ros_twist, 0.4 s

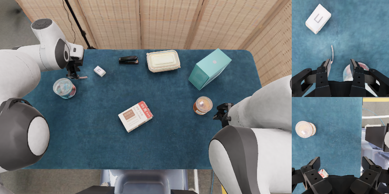R 330 -244 311, 0 0 -100, -100 -1 0, 85. L 649 379 99, -1 2 -100, -100 -10 1, 40. Camera 227 -6 843, 38 1 -93, 5 -100 0

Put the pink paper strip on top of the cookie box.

right_twist: {linear: {x: 0.000, y: 0.000, z: 0.000}, angular: {x: 0.00, y: 0.00, z: 0.00}}
right_gripper: {position: 0.085}
left_twist: {linear: {x: 0.005, y: 0.002, z: -0.009}, angular: {x: 0.00, y: 0.00, z: 0.00}}
left_gripper: {position: 0.040}
